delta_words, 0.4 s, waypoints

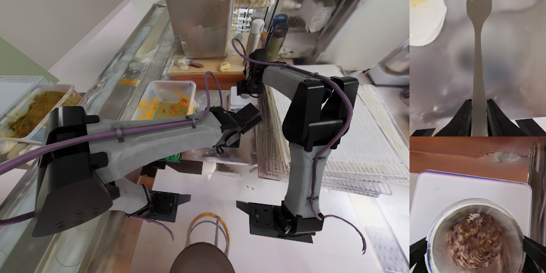R 203 477 512, 4 84 54, 100 -4 0, 77. L 56 453 209, 9 93 36, 98 -2 -19, 13. Camera 516, -6 90 44, 100 7 0

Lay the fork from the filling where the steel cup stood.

R left 9 down 8 away 8 tipaway 1 ccw 3 tipleft 2 close 3 L right 40 down 40 tipaway 7 cw 19 tipright 1 close 4
